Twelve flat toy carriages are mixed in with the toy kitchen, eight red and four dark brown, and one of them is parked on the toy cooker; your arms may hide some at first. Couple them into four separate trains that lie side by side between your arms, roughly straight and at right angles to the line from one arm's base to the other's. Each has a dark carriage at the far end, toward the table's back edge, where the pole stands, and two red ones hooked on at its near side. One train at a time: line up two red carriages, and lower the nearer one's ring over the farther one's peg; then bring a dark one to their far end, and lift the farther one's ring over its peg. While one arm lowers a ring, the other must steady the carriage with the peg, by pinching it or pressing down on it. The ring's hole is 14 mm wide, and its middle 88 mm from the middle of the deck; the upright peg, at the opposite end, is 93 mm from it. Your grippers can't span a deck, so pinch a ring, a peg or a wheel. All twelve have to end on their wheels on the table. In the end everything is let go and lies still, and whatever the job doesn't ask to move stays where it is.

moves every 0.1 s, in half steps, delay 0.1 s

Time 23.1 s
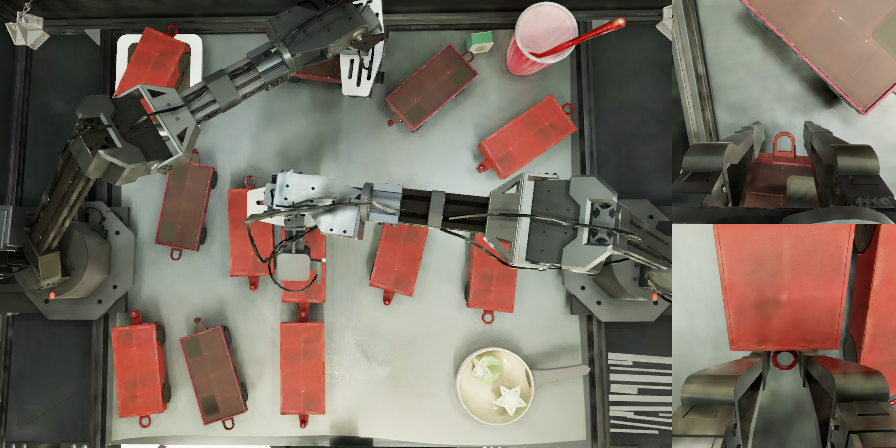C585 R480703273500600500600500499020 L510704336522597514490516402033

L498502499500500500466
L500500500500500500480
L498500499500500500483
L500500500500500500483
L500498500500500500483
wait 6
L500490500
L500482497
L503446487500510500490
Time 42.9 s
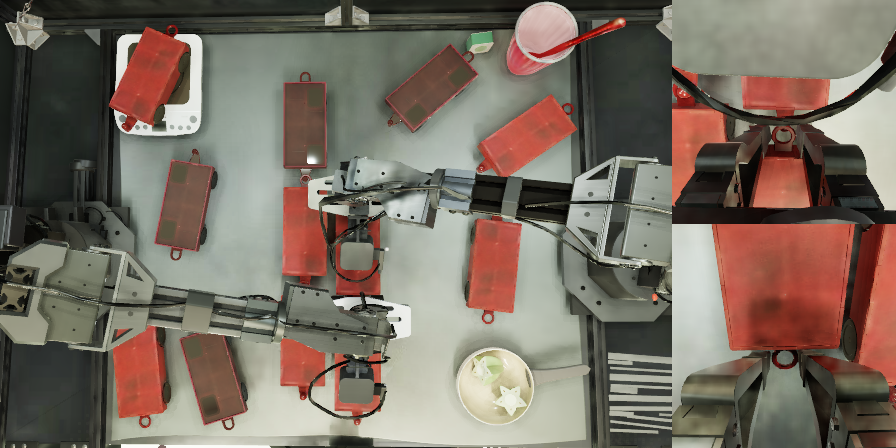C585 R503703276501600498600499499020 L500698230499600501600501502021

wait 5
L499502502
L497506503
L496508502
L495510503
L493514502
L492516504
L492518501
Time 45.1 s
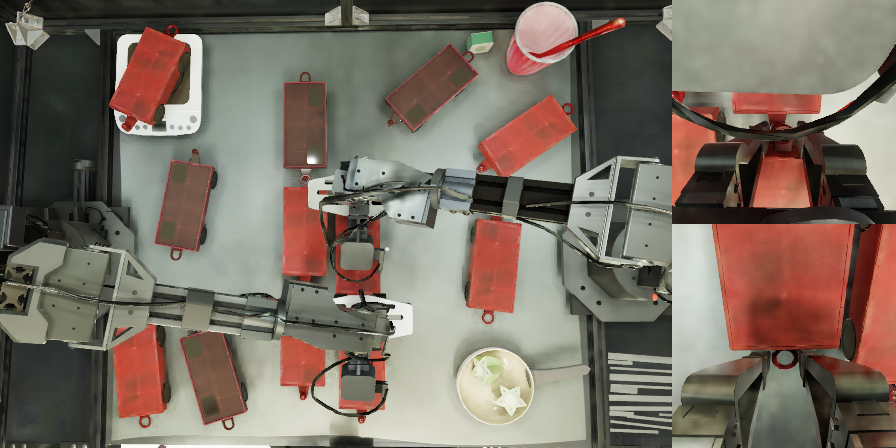C585 R502703276501600498600499499020 L502699231502600501600498502021

L486532499501500508490
L486532499501500508490
L486532499502500507490
L487526500501500506490
L493514499
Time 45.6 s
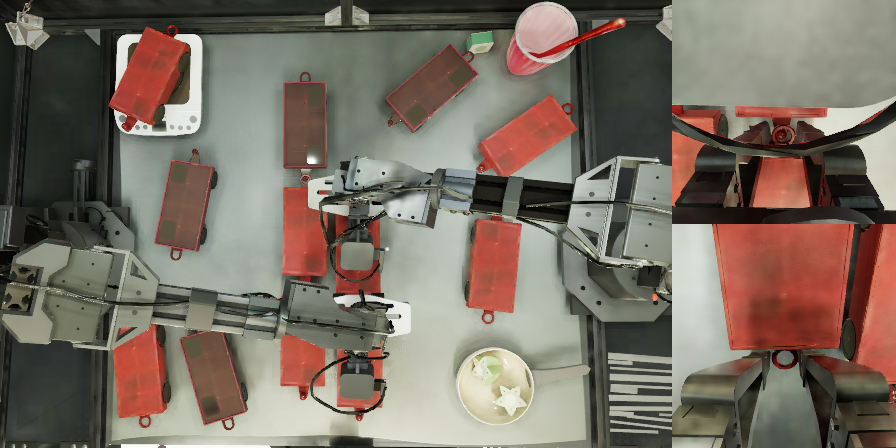C585 R502703276501600498600499499020 L501702231500600501600500502021

L497506500
L498504499
hold
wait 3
L500500500500500500514
L500500500500500500514
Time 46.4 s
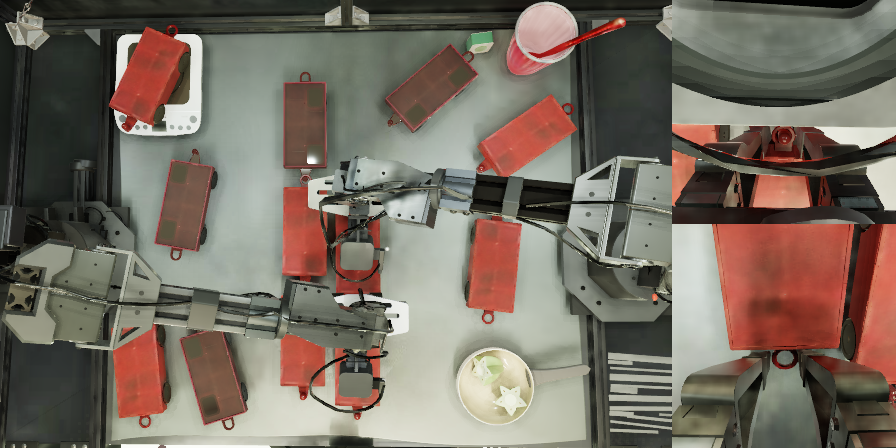C585 R502703276501600498600499499020 L500703231499600501600501502021

L500500500500500500511
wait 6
L500488500
L500476500
L498448499500498500500
L501420496500494497500
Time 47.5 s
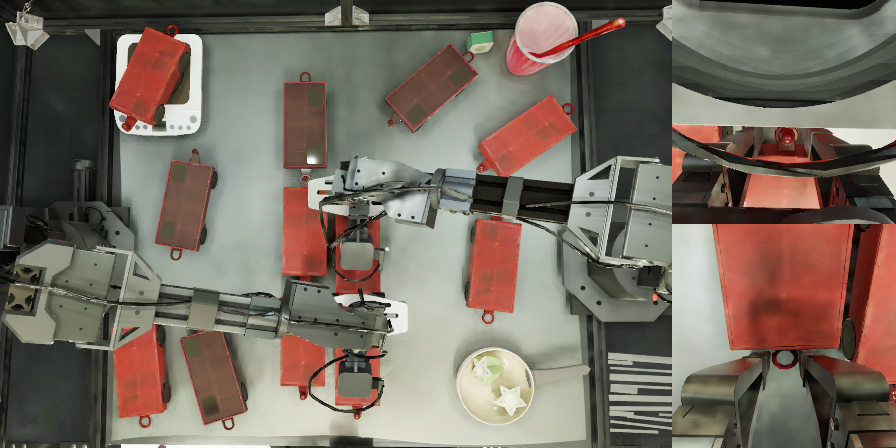C585 R502703276501600498600499499020 L499703231497600502600503502033

L496420483501472493500
L486434473500452490500
L467452452500426490500
L449466442502406491500
L441470436502396491500
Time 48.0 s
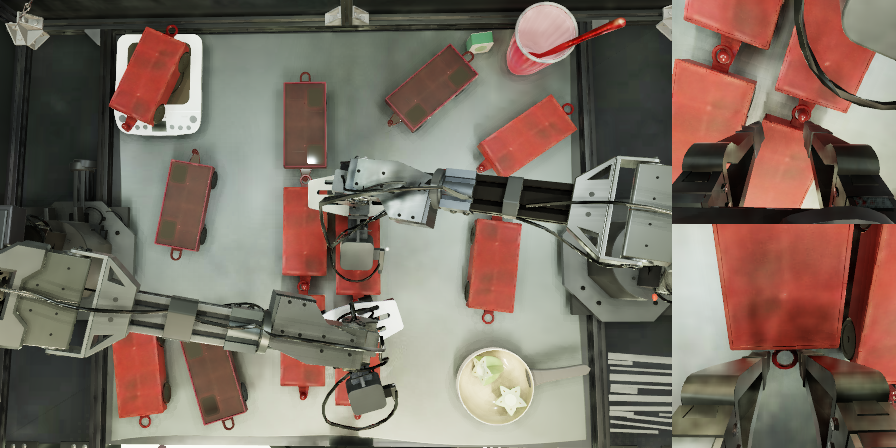C585 R502703276501600498600499499020 L495694227498600502591501541033

L440472435502394491500
L441472436504394493500
L440472440505392494500
L439474439507392495500
L438476441507392495500
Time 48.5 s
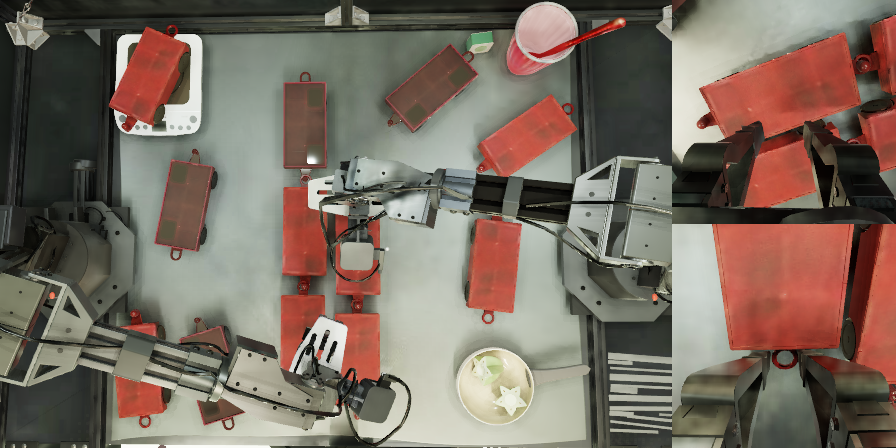C585 R502703276501600498600499499020 L482691211498600505516496599033

L436476439507392498500
L433476440507390498500
L433478440506388499500
L433476440504388501500
L432478438503388503500
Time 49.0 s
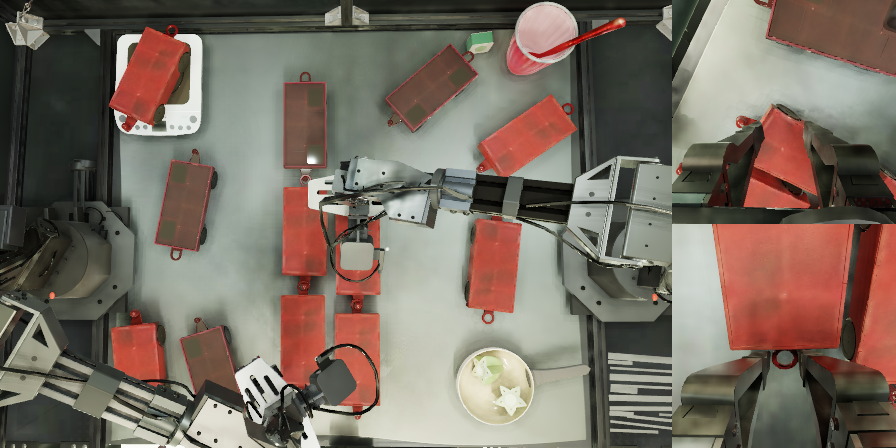C585 R502703276501600498600499499020 L469689200492600506437490577033

L432478438503386503500
L430480437502388504500
L432482438502388504500
L442504447500406503500
L452526458499424502500
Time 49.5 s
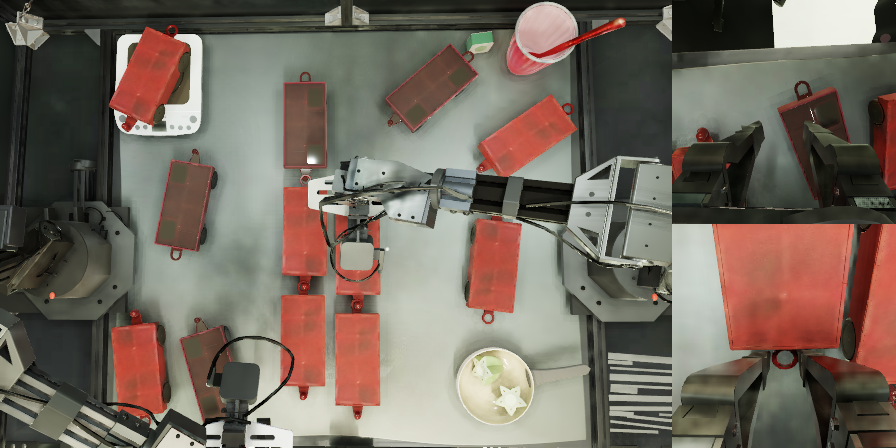C585 R502703276501600498600499499020 L455687187486599499401486496033

L469542475499456502500
L482548488499478502500
L493536496500492500500
L494528501
L495518503
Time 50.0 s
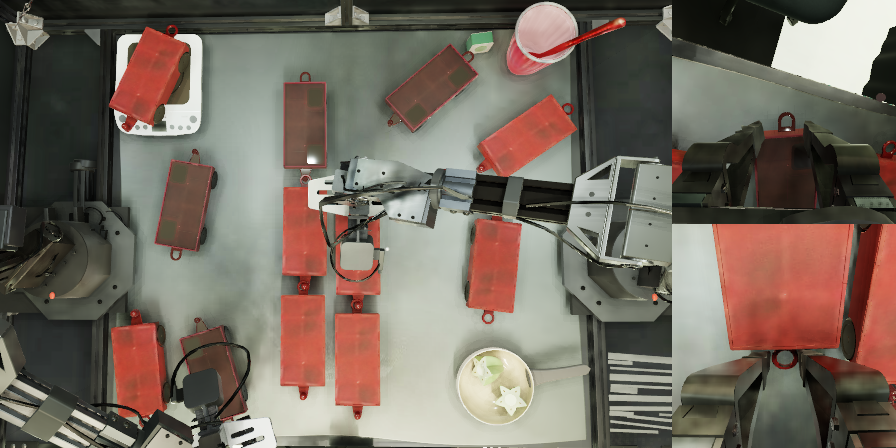C585 R502703276501600498600499499020 L450694182488599493406486469033

L493512502
L494508501
L493508502
L495508503
L493508502
L494506501
L496506502
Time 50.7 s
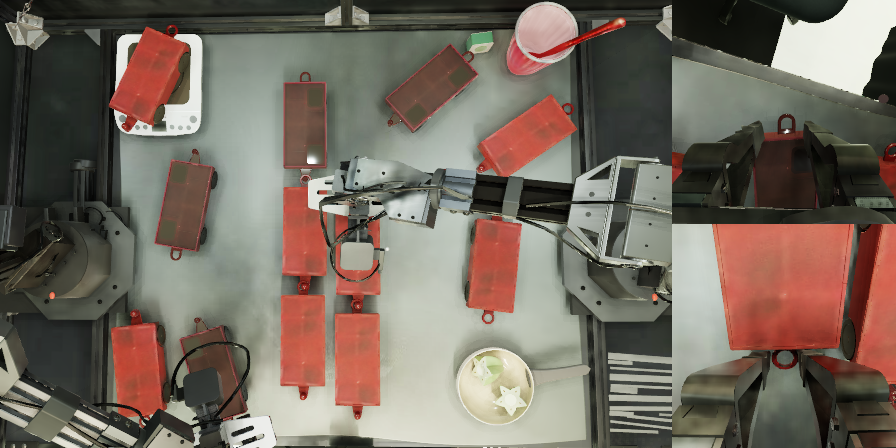C585 R502703276501600498600499499020 L449695182487599494406486469033

hold
hold
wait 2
L497510500
L496522499
L493534496
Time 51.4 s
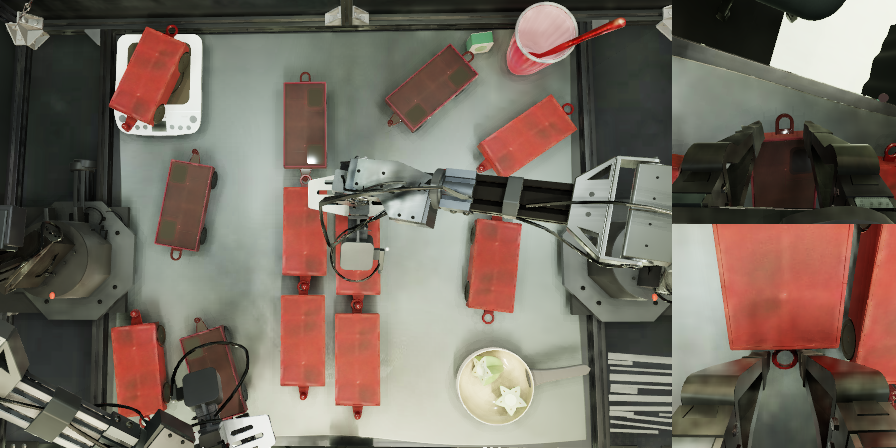C585 R502703276501600498600499499020 L449697183487599495406486469033

L491542495
L494534495
L495524496
L497512497
L498504499
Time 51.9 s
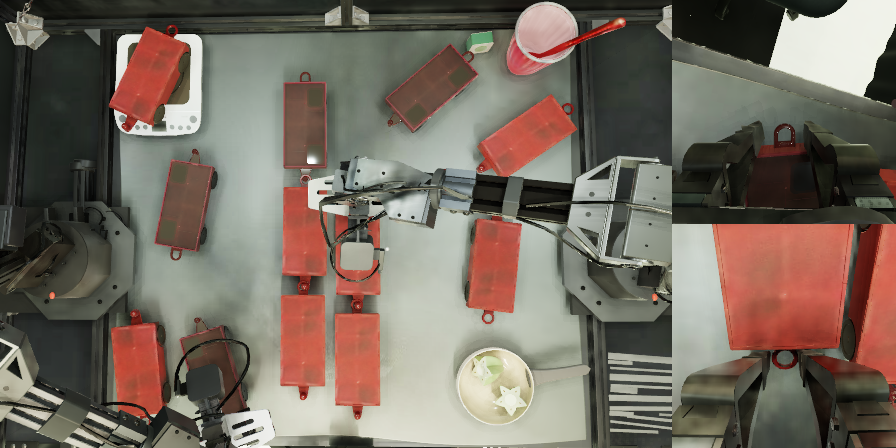C585 R502703276501600498600499499020 L448704183487599495406486468033

hold
hold
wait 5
L500498497501500498466
L501498498501500498466
L500500500500500500480
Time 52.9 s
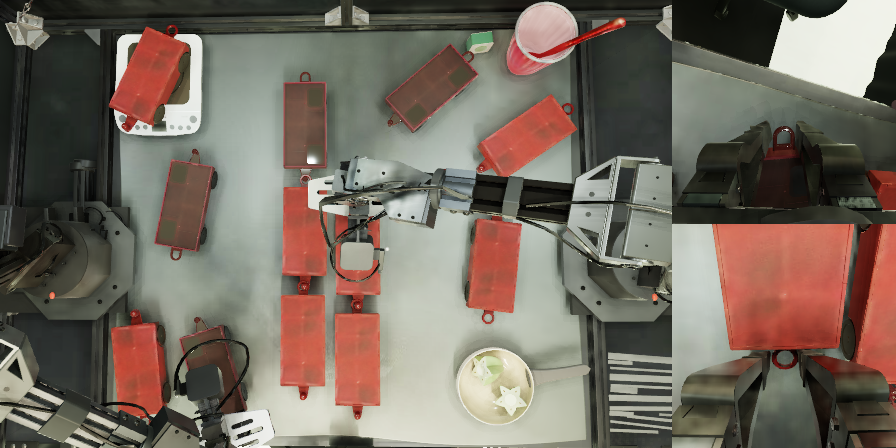C585 R502703276501600498600499499020 L447704182487599495406486469018

L502500501500500500482
L502500501500500500482
L502500501500500500482
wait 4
L500490503
L499482507
L496446533500508500490
L495410556498516499490
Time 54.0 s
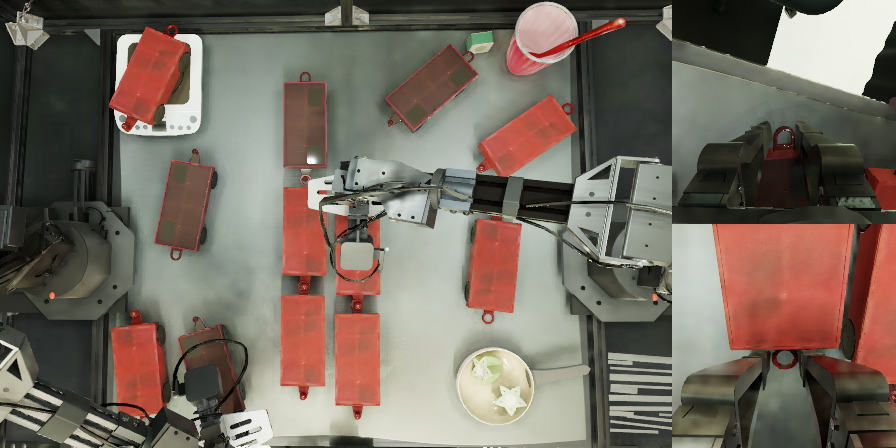C585 R502703276501600498600499499020 L446703183486599496406485470018

L495400600498526496490
L492408629500534497490
L493442650500538497490
L494470658500540500490
L501486659500544500490
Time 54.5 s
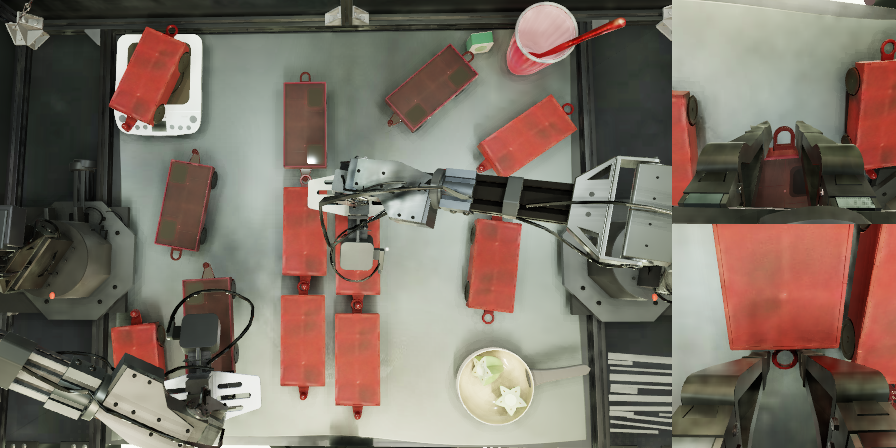C585 R502703276501600498600499499020 L445686210486599499401486499018

L502492660503546500490
L509496658501548498490
L515496658501550498490
L522496658501552498490
L528496658503554500490
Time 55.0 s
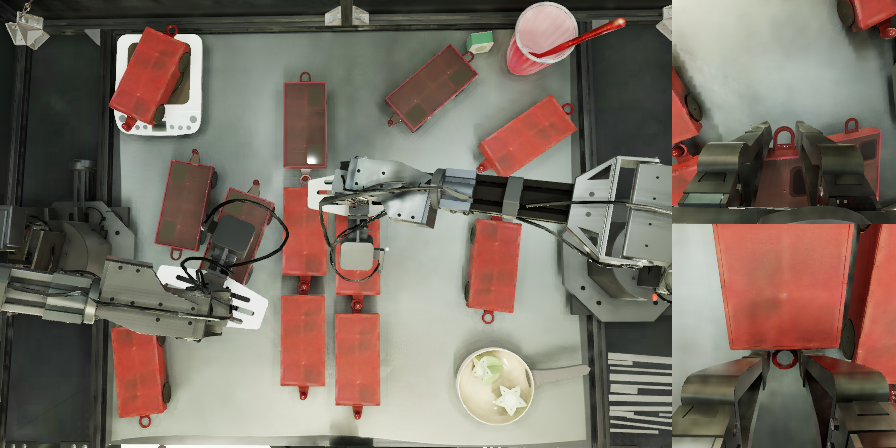C585 R502703276501600498600499499020 L447685241485599504408485535018

L536496654503558497490
L547494653503560497490
L559496652503564497490
L564496652503568497490
L571494649504572495490
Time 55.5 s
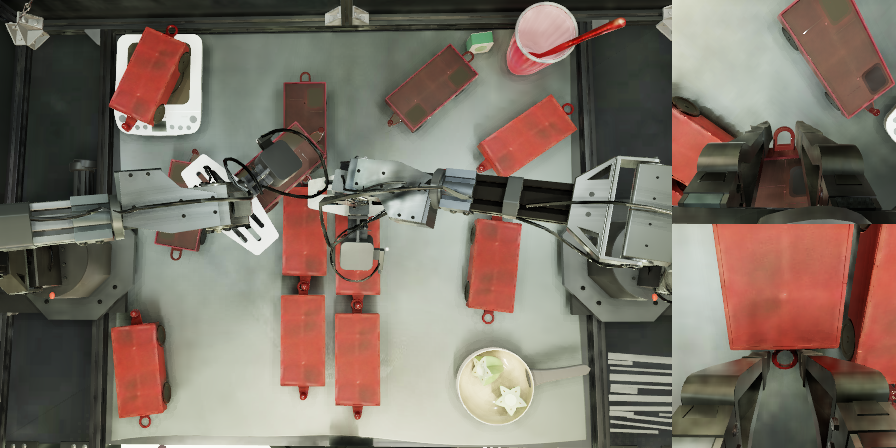C585 R502703276501600498600499499020 L455685274488599510437485576018

L578494647504576495490
L583492641504580495490
L587492637502582494490
L590492629502586494490
L593490623502590494490
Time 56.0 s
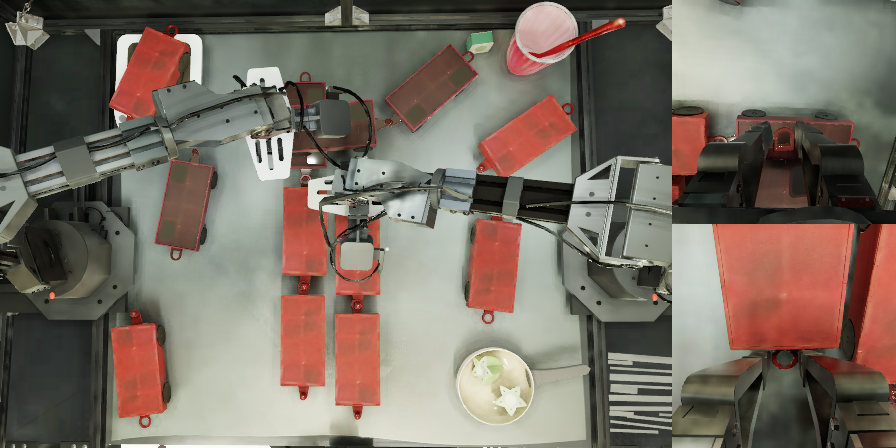C585 R502703276501600498600499499020 L471686306497599514504486599018

L594488609502594494490
L595486599499596494490
L591486585499596494490
L585484576501598493490
L577482561501598493490
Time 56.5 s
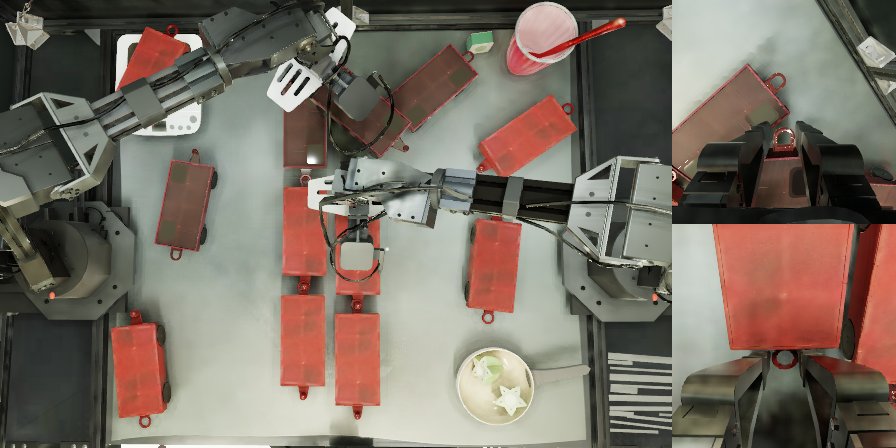C585 R502703276501600498600499499020 L489687326507599510574488566018

L572482551499598494490
L560480537499588494490
L548482524499576494490
L533494514501550493490
L521508509501528493490
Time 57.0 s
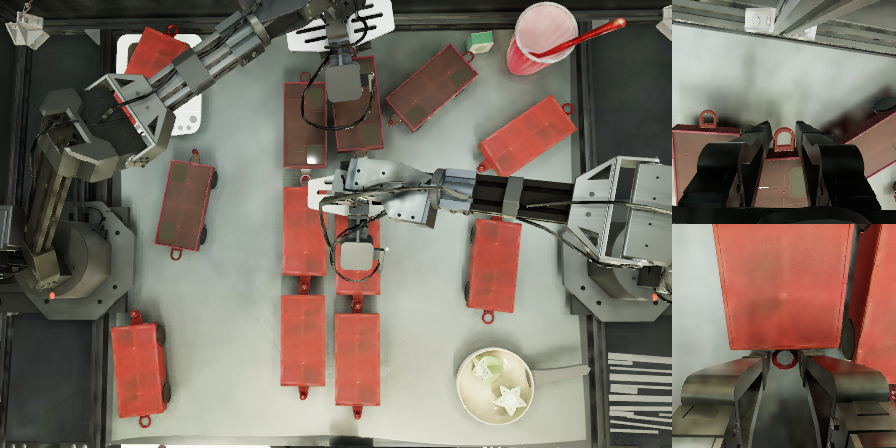C585 R502703276501600498600499499020 L498688334511599501599489507018

L513526506501512493490
L509540505501504493490
L506548502
L504548501
R500492500 L504536501
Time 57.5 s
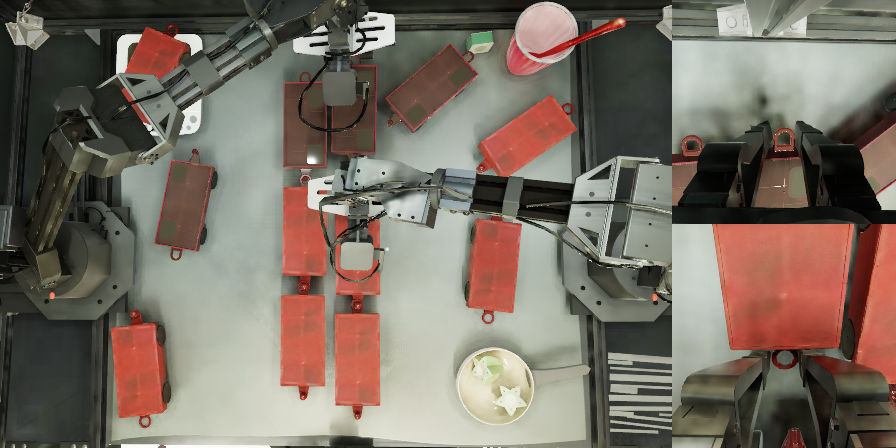C585 R502703276501600498600499499020 L500698334513599500599487502019

R500482500 L503526503
R500472503 L503510503
R498464509 L503500503
R497466523 L505494504
R496472536 L503492503
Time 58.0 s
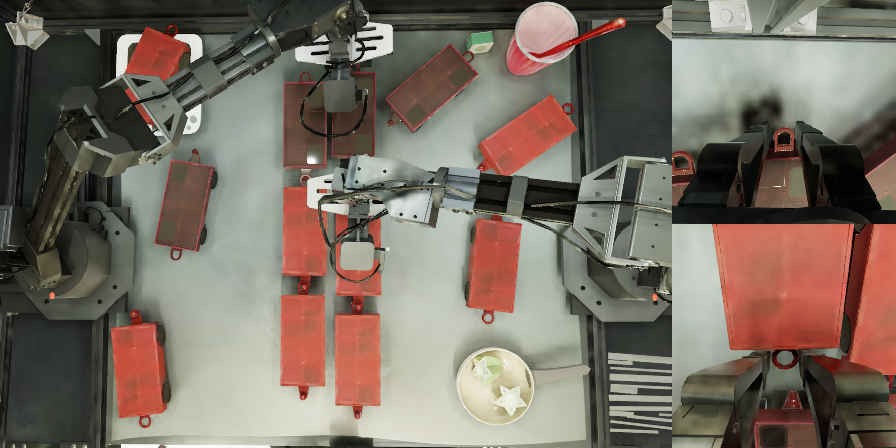C585 R502699276501600498600499499020 L500703334513599500599487502019

R500480550 L503490503
R499488554497502503490 L503490500
R500496547 L504490501
R501504537 L504490501
R500510518 L502490501
